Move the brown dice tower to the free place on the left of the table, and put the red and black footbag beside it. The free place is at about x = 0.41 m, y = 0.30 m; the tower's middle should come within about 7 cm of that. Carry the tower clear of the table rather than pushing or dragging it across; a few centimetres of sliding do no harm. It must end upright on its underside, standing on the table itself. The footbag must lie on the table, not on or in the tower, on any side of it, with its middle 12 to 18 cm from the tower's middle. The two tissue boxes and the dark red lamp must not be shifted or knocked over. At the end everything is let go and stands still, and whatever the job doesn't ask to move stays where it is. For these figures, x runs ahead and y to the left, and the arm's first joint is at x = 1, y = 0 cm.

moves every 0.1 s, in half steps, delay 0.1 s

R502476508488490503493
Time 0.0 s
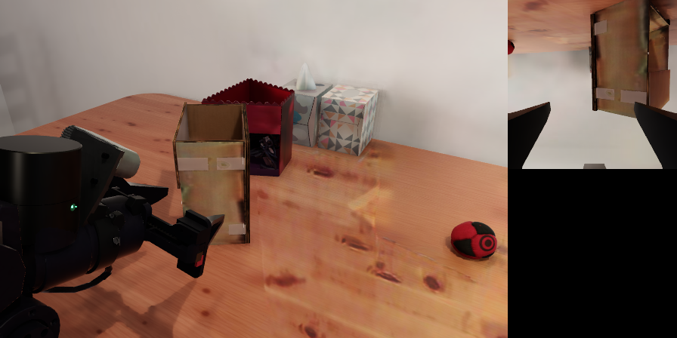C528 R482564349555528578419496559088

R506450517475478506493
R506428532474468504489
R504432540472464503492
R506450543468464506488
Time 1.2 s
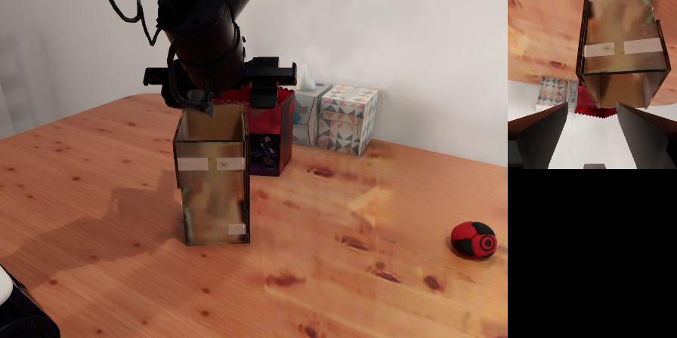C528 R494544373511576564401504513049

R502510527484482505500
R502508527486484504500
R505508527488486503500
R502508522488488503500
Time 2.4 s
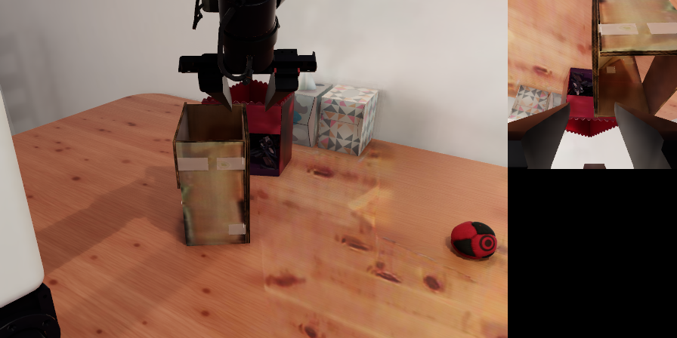C528 R498547384499585552400500497047

R498502504
R497502502
R497504502
R497504502
R497504502
R497502502
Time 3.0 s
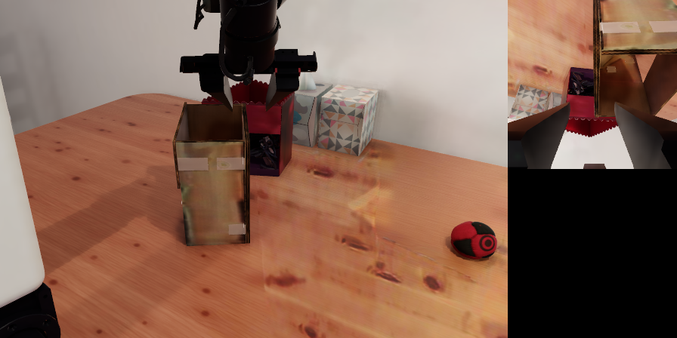C528 R498547384499585552400500497047

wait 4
R499524514
R501542525
R503550528
R504530518
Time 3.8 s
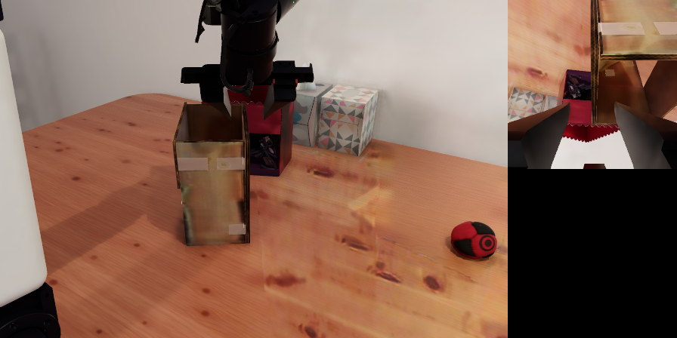C528 R497552387497586551400499495047

R505524516
R507524515
R507526512
R508522509
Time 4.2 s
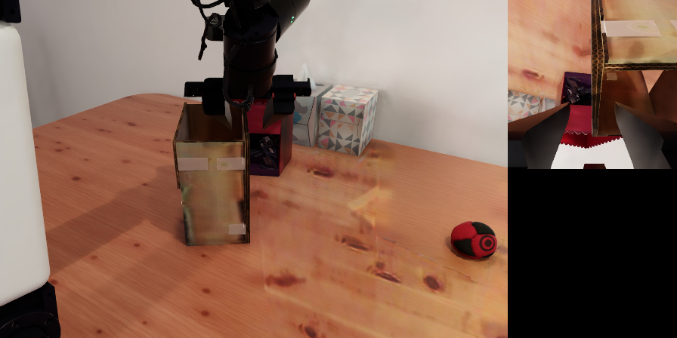C528 R497557391497585552400499495047

R507518507
R505516509
R504516507
R504518507
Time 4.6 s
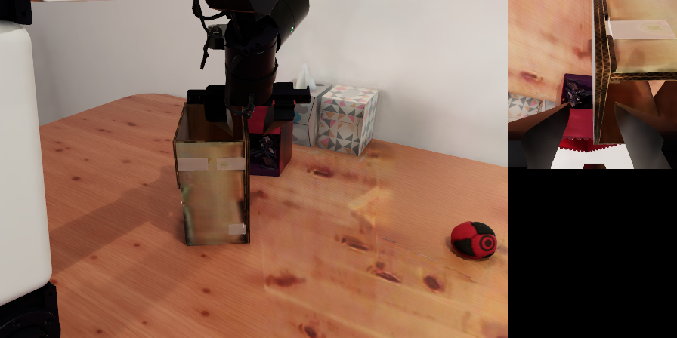C528 R498560393497585552400499495047

R505516504
R507510503499504498460
R506504501499504498460
R504504500498504497468
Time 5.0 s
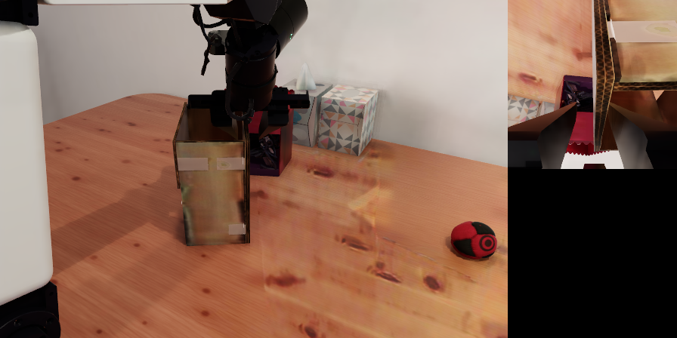C528 R498562393497585552400499495023

R506502499498502497488
R506502499498502497493
R506502499499502498493
R506502499499502498493
R504502500
R503502498
R503502498
R504502500
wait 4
R502482499
R502464499
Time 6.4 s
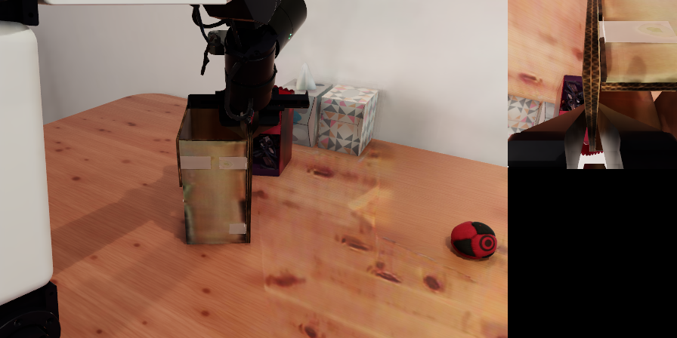C528 R498562394498585552400500496008

R486440504
R463424513503496505493
R462444511502494508493
R473472505502496508493
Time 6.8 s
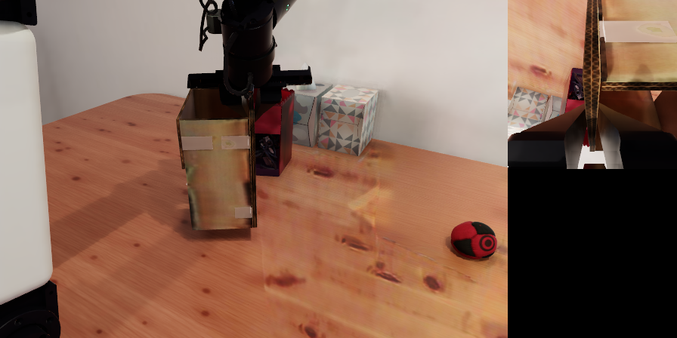C528 R499553394502586550400504498008

R481490500502498508493
R482490502504496507493
R483490503504496507493
R483488503504496507493
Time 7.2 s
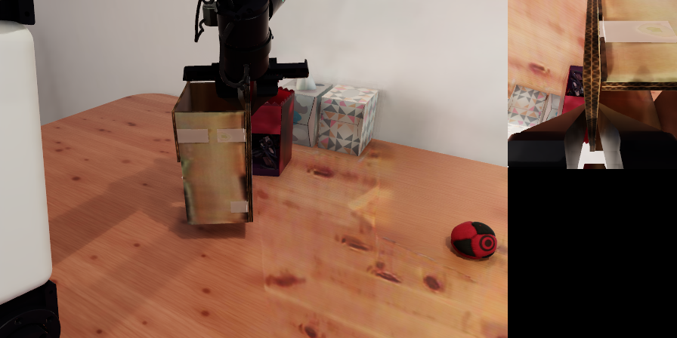C528 R498552394502587550400503498008

R485488502504496507493
R488490503505496504493
R495494503
R497498502
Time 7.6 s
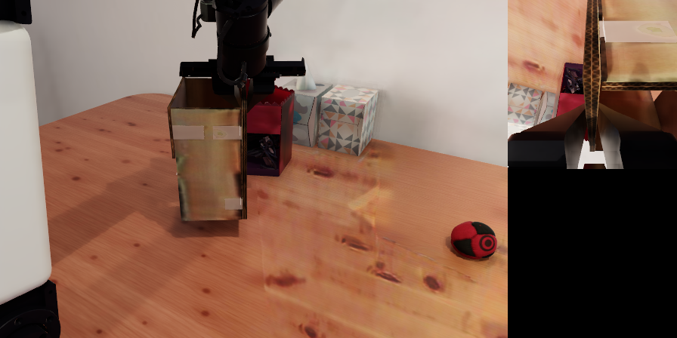C528 R496551395499586551400500497008

hold
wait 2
R471500499500508500493
R443500495500516500493
R426498499500522500493
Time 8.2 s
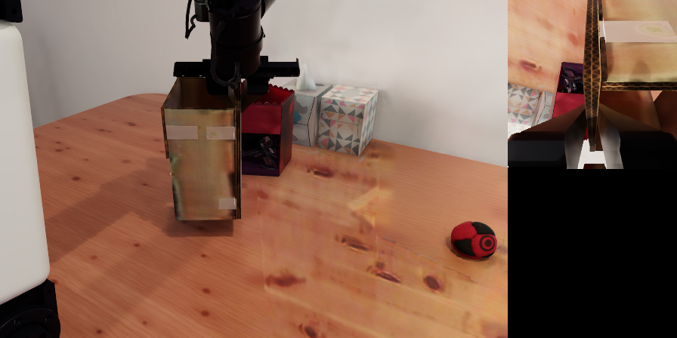C528 R492551394499586552400500498008

R433498502499526498493
R439500507499530498493
R439500512499530498493
R442498520501530497493
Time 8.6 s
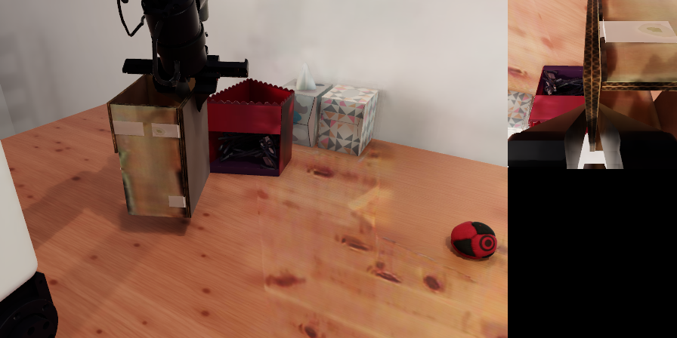C528 R476551395505586551401499510008

R443498526501530497493
R449498536501530497493
R455498544501530497493
R460500550500530496493
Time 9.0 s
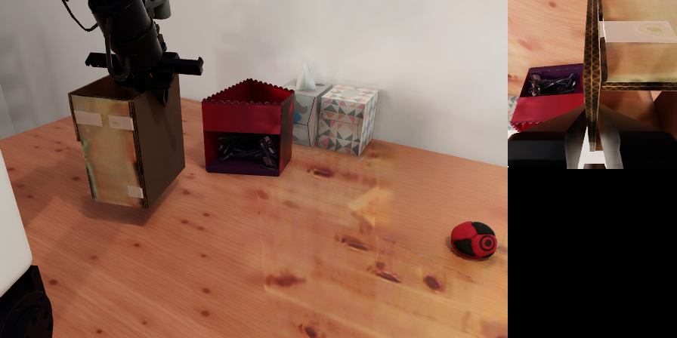C528 R462551401511586550403498524008

R467500553500530496493
R471506556500530496493
R473508552500528496493
R487508532499520494493
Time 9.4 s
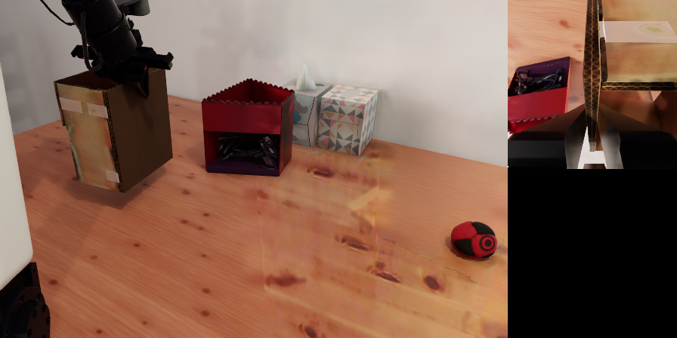C528 R453551412518586548407498538008

R496518521499514494493
R502526518499510494493
R500530519500508493493
R500522519501506494493
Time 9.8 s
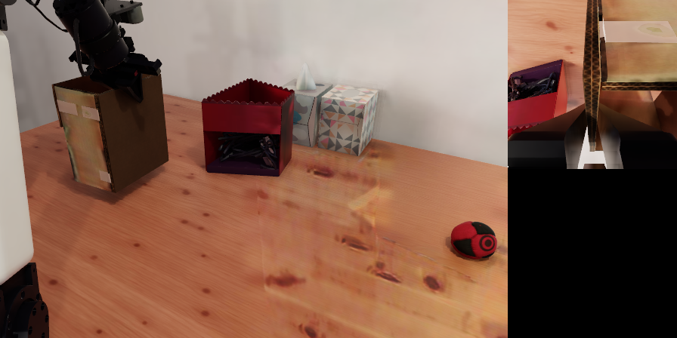C528 R450554416520587545410499543008

R506512513503506493493
R510512508501506494493
R510514505501504494493
R511518503500504493493
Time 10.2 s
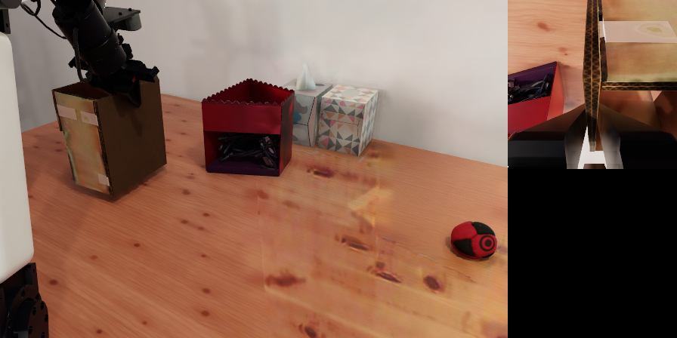C528 R448558418520586546410498544008

R511520503500504493493
R512518504500504493493
R510518505500504493493
R511514503500504493493
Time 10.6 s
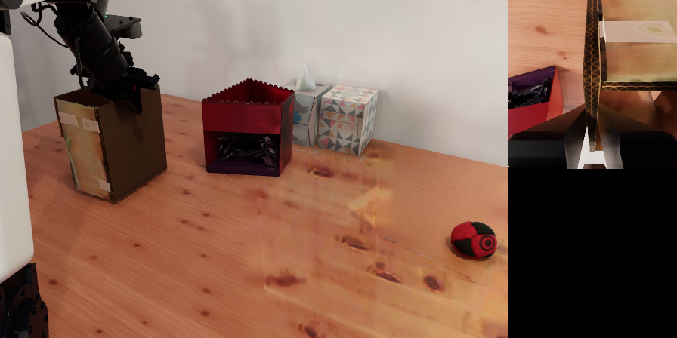C528 R448560418520586546410498543008

R511508503500504493493
R513506502499504494493
R513506502499504494493
R512506500499504494493
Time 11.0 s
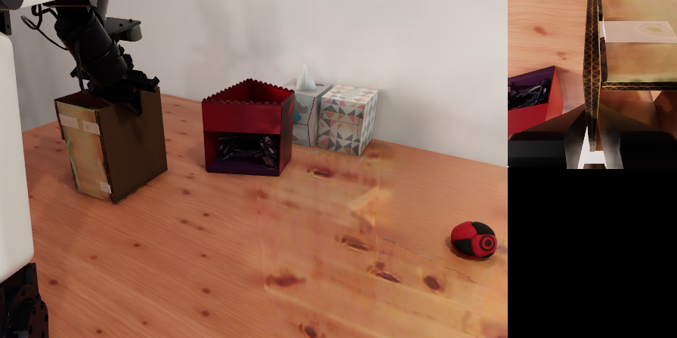C528 R448561419521586546410498543008

R512506500499504494493
R512504500500504496493
R512504500
R511504498
R508504498
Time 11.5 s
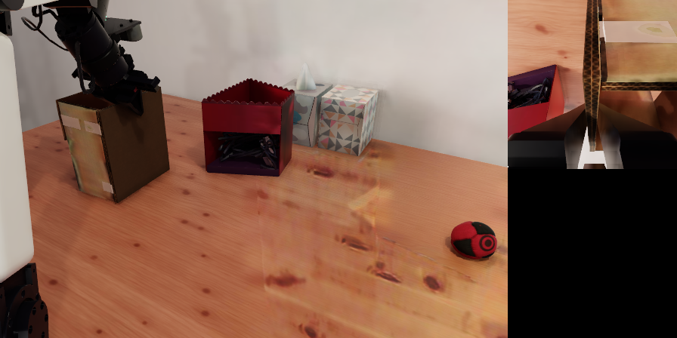C528 R448561419522586546410499544008

R505504497
R503504498499502498524
R503502498499500498524
R501502497500500500518
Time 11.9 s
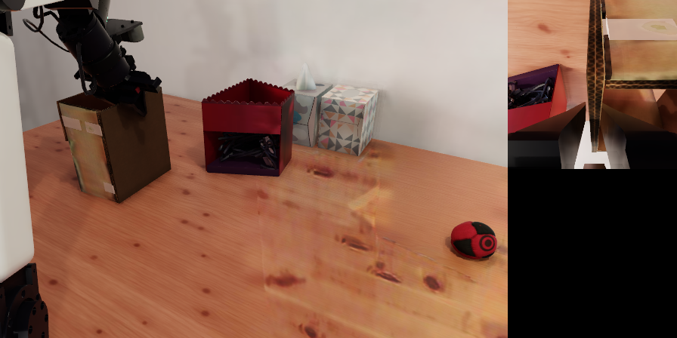C528 R449562419524586546411500545014

R493496500
R491494501
R490492504
R492494502
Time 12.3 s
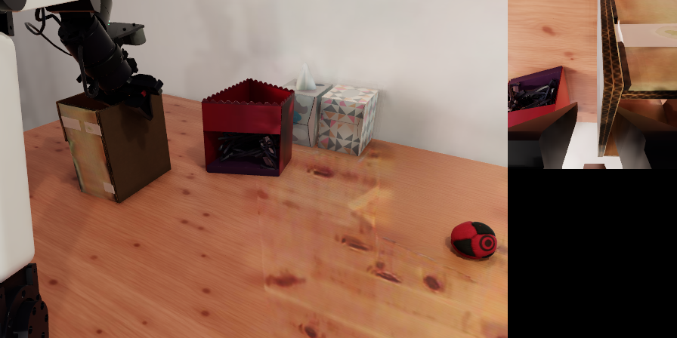C528 R450563419525586545411502546031

R486460481501498502540
R482424459500500500540
R487410445500500500540
R503420440497502499524
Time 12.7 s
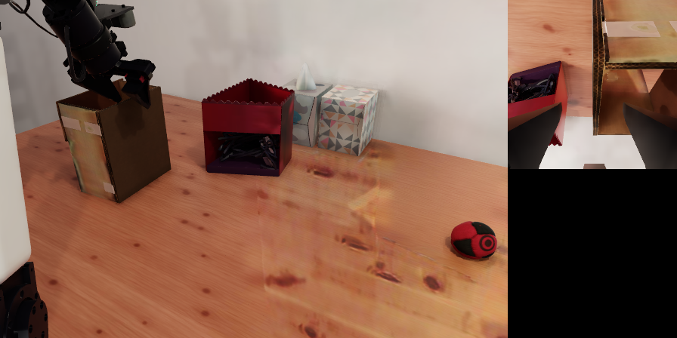C528 R447553415523585547410499544070

R511460458494502499512
R509488480
R506506494
R504506495
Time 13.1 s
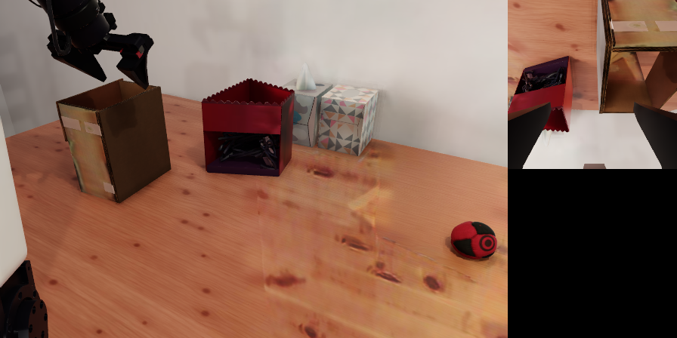C528 R447545409523585547411499545087

R502506496
R503504498
hold
hold
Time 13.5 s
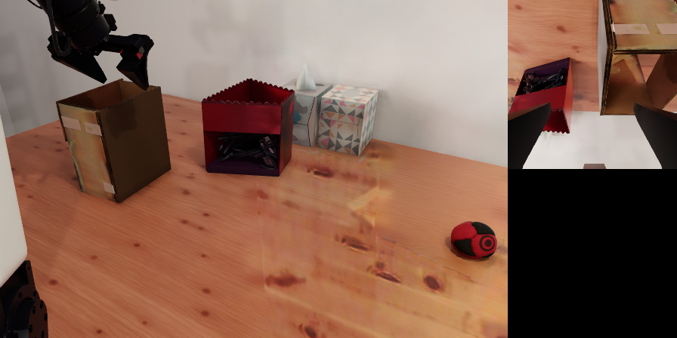C528 R448545408523586546411500545087

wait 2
R528508492502504499500
R555516483502508499500
R569516479503510498500
R567510482504508500500
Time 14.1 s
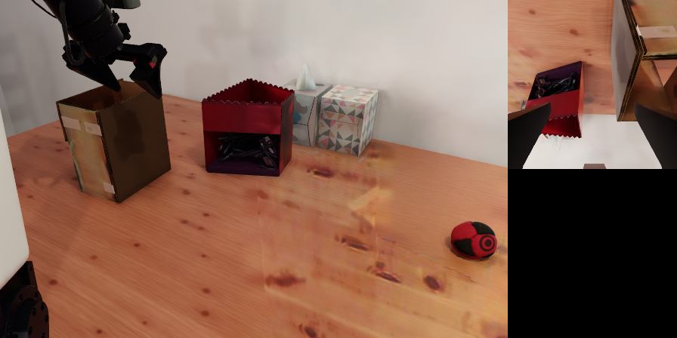C528 R453548406526586544412501548087

R562512483504506500500
R564514482504506500500
R564514482504504500500
R563512484506504501500
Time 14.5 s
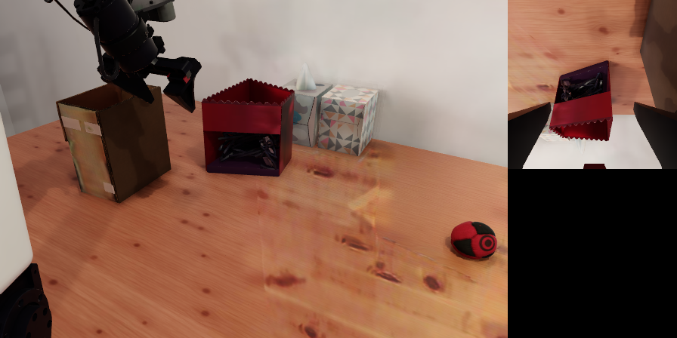C528 R469552401531585542417502555087

R563512484506504501500
R563514484504506500500
R562514483504506500500
R562514483504506500500
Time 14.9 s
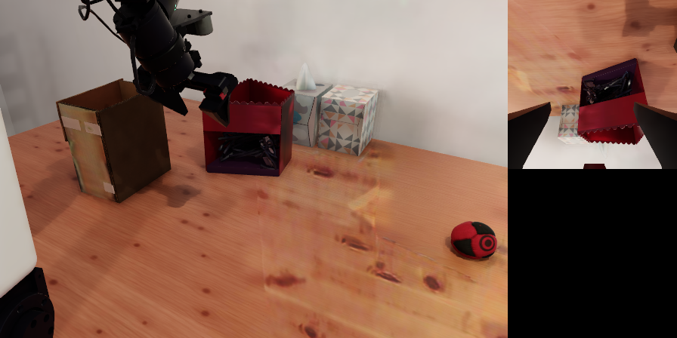C528 R481555397533585541420502560087

R563512484506504499500
R564512486506504499500
R564512486506504499500
R564514486504506500500
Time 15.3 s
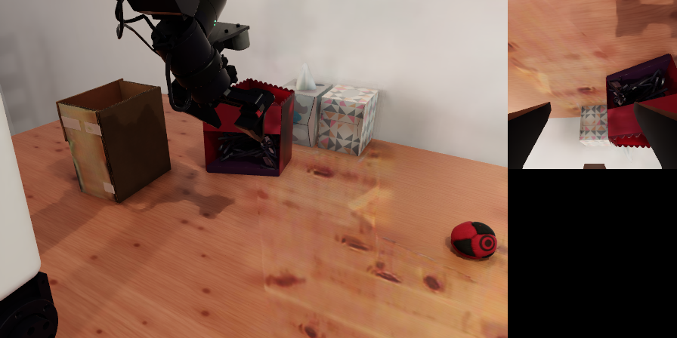C528 R496559392537584539425502566087

R563518484504506500500
R563518484504504500500
R566518485504504500500
R564518486504504500500
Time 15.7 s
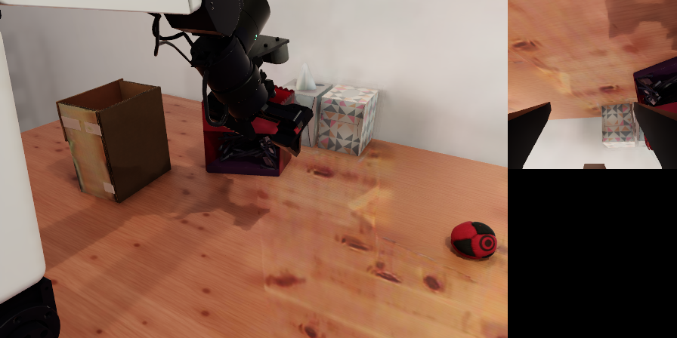C528 R509563387540583538429502571087

R564518486504504500500
R564518486504504500500
R567516487504506500500
R568514489506506499500
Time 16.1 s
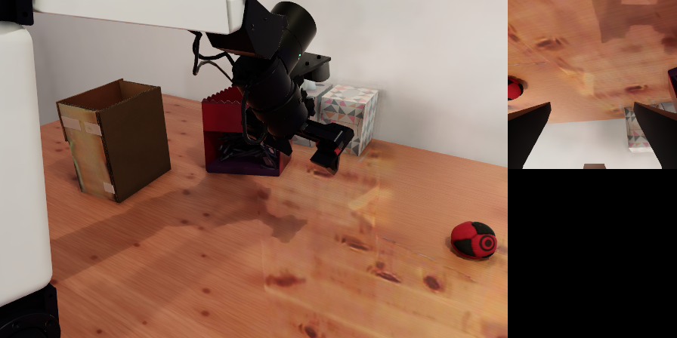C528 R523568382543583535434503575087

R568512489505504497500
R567514487505504497500
R567514487505504497500
R568514489506506499500
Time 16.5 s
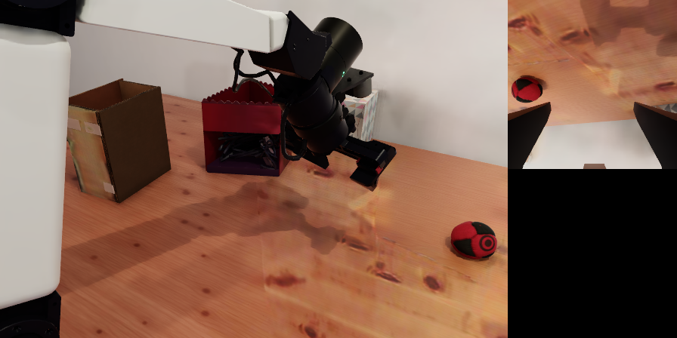C528 R536572378546582533439503579087

R568514489506506499500
R568514489506504499500
R567516487503504498500
R567516487503504498500
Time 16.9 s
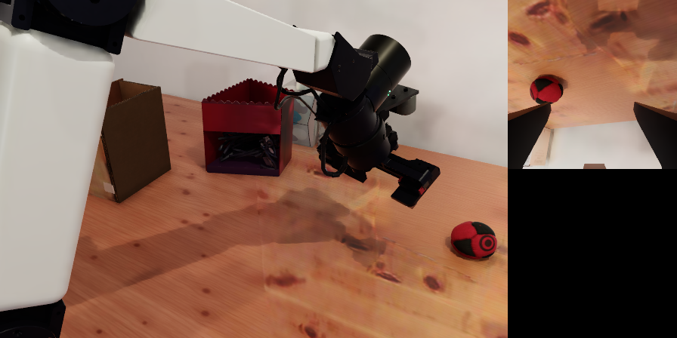C528 R550575373549582531445502583087

R568516489505506497500
R567516487506506499500
R542508495
R534506498503500498500
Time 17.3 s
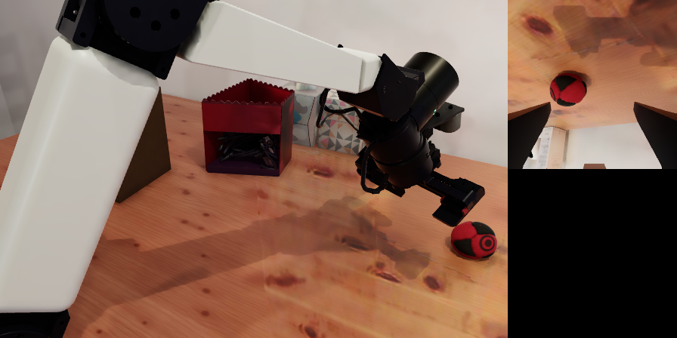C528 R563579369551581528450502587087

R533508501503500498500
R537510496
R528508497503500501500
R522504501
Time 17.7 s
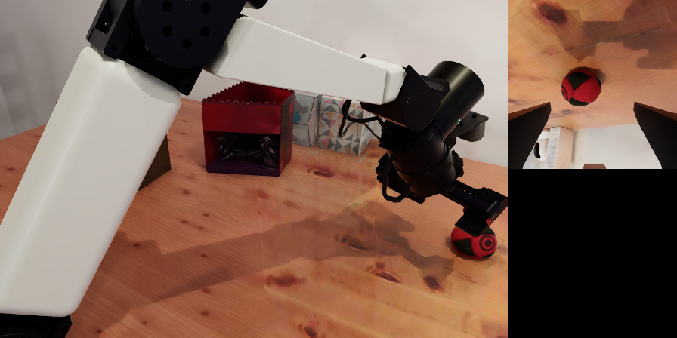C528 R569581367553580527452502588087

R515506502503498501500
R513506502
R514506503503500501500
R514504503
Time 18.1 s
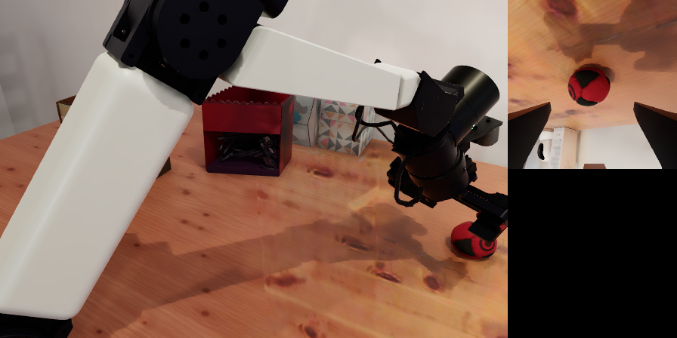C528 R573582366553580526453502588087

R513504502
R510506501
R505504504
R500502507
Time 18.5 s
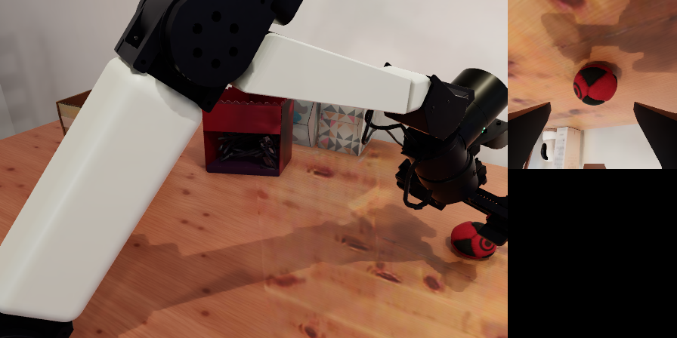C528 R575582365554580526455502589087

R498500508
R498502508
R498502508
R500500507
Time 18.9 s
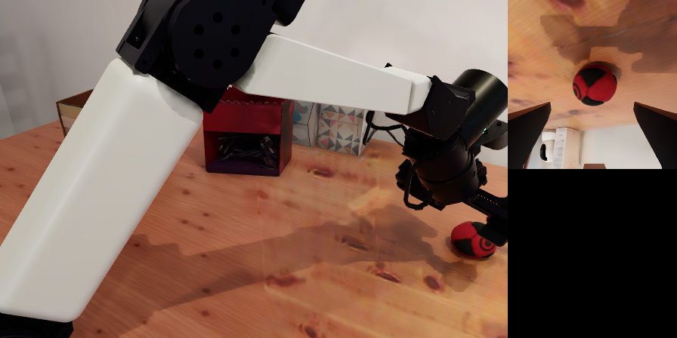C528 R575583365553580527454501589087

R500498504
hold
hold
hold
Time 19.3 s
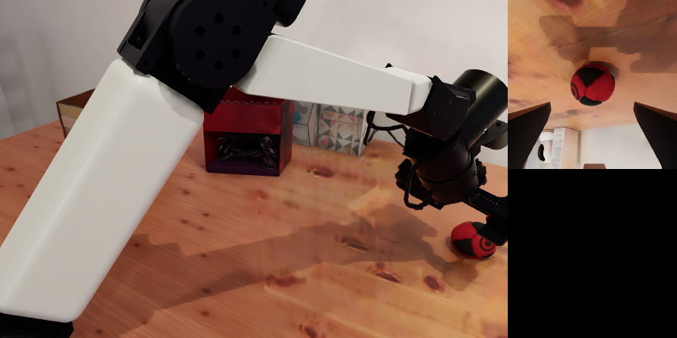C528 R575583366553580527453501588087

R515520509
R528536515
R528542515
R519530512
R518518510
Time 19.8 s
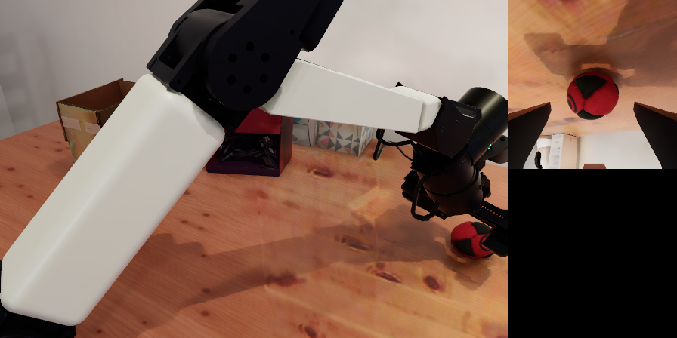C528 R579589368552581527453501588087

R515516509
R512516509
R510514508
R509512506
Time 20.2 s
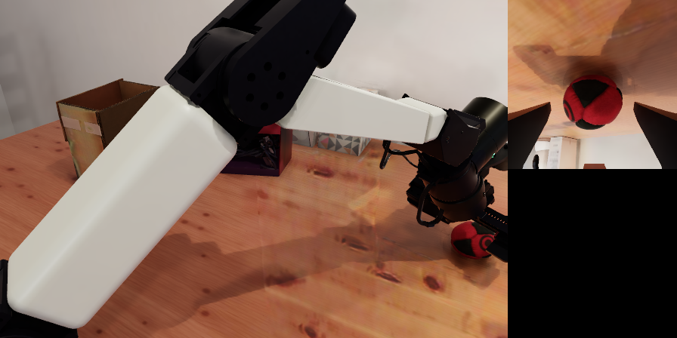C528 R582592370553580528453501588087

R509512506
R510512505
R508512505
R503508501500502500460
